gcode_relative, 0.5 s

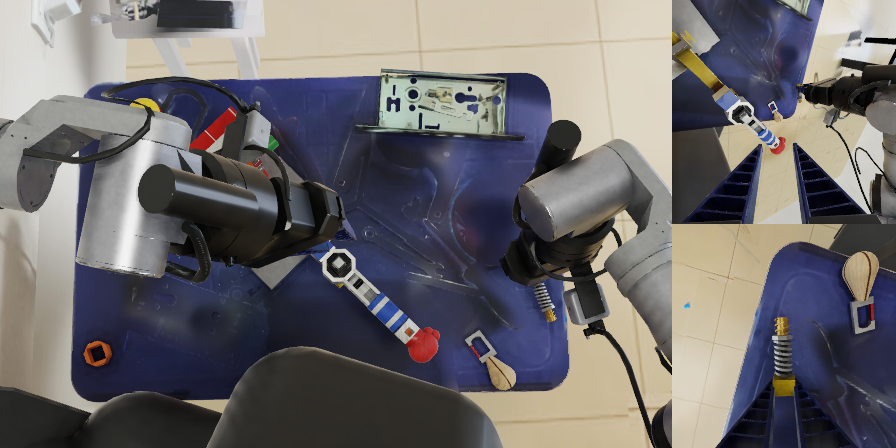R 345 -221 50, -23 -14 -96, -59 81 2, 20. L 274 38 319, 20 -49 -85, 46 -71 52, 32. Camera 138 -1 1166, 18 5 -98, 28 -96 0

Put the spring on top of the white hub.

T1 G91 G1 X11.9 Y47.7 Z45.3 A7.4 B6.4 C-17.6 S0.0
T2 G91 G1 X50.2 Y-20.6 Z-36.2 A-3.0 B-19.9 C0.4 S31.8
